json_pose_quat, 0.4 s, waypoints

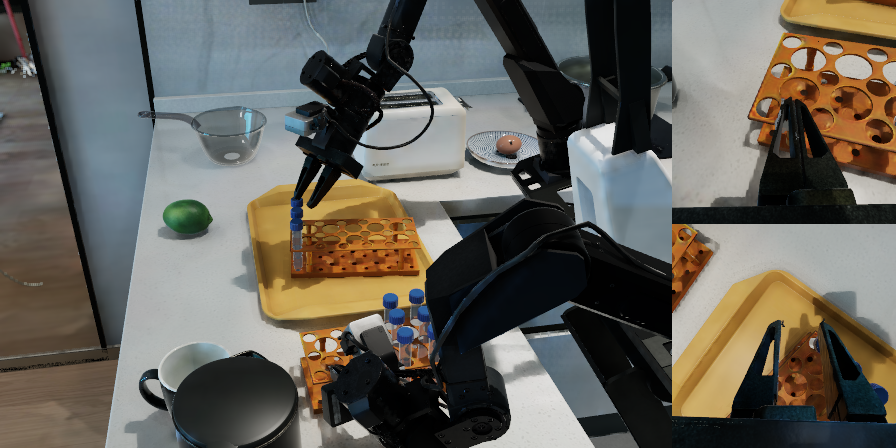R 447 -155 169, 52 42 -75, 63 -78 0, 25. L 430 120 67, 38 -88 -30, -92 -39 -4, 0. Camera 491 745 658, -8 -85 -51, -100 10 0
{"right": {"position": [0.447, -0.155, 0.169], "rotation": [0.117, -0.881, -0.312, -0.336], "gripper": 0.025}, "left": {"position": [0.430, 0.120, 0.067], "rotation": [0.316, 0.665, -0.455, 0.501], "gripper": 0.000}}

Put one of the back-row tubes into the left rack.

{"right": {"position": [0.463, -0.184, 0.140], "rotation": [0.111, -0.887, -0.301, -0.332]}, "left": {"position": [0.423, 0.122, 0.052], "rotation": [0.320, 0.681, -0.448, 0.482]}}
